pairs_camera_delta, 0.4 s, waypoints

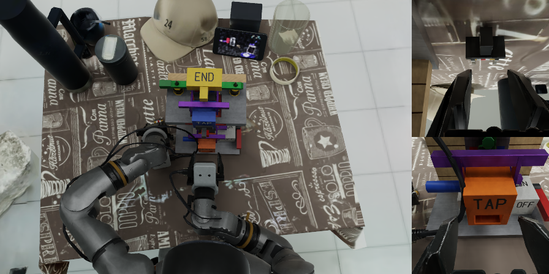R 1 50 816, 4 -78 63, 100 3 -3, 57. L -138 -34 881, -11 -42 90, -98 17 -4, 32. Camera 873, -2 -27 -96

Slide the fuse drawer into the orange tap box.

R: position x=+0 y=+0 z=+0 rotation rx=+0.1 ry=-0.1 rz=+0.0 grip=-1 | L: position x=+3 y=-2 z=-3 rotation rx=+0.2 ry=+0.8 rz=-0.5 grip=-1
